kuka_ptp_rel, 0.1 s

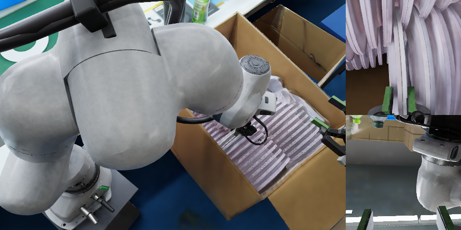R joints -16 17 6 -131 84 89 26, 504 -124 257, 9 100 0, -99 9 -14, 71. L joints -59 24 25 -134 -38 154 15, 431 34 16, -2 -11 -99, -25 -96 11, 19. Camera 35 -7 863, 33 26 -91, 62 -78 0

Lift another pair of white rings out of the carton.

R: GRIP(71.7)
L: PTP_REL {A1 -0.83, A2 0.36, A3 0.70, A4 0.20, A5 0.32, A6 -0.23, A7 -0.61}
L: GRIP(18.8)
